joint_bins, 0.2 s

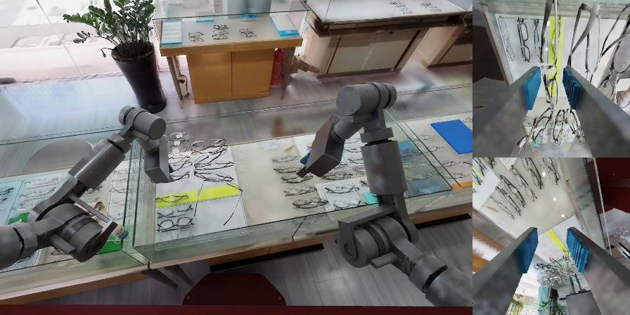R joints 149 -110 86 64 5 -114 -46, 440 -207 136, 10 24 -97, -92 39 0, 37. L joints -125 -100 118 -60 -10 90 -132, 476 230 28, 7 -7 -99, 98 21 5, 29. Torso joints 348. Base. Head 0 55. Camera 60 0 704, 59 0 -81, 0 -100 1

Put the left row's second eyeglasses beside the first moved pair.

128 128 128 128 128 128 128 124 128 128 128 128 128 128 128 62 128 128 128 128 128 128
